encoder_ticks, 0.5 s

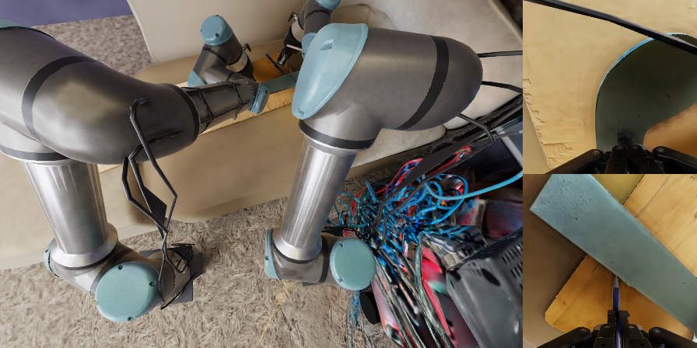R joints 78 -55 89 -131 -71 -68, 728 -189 52, 18 29 -94, -84 54 0, 7. L joints 57 -54 96 -152 -105 36, 640 -92 29, 13 -39 -91, 95 31 0, 0. Camera 77 -11 743, 28 -9 -96, -11 -99 6
2932,1418,3065,555,1235,1272,7,2692,1438,3138,321,857,2457,0

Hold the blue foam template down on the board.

2988,1450,2970,670,1130,1201,0,2701,1404,3149,350,856,2465,0
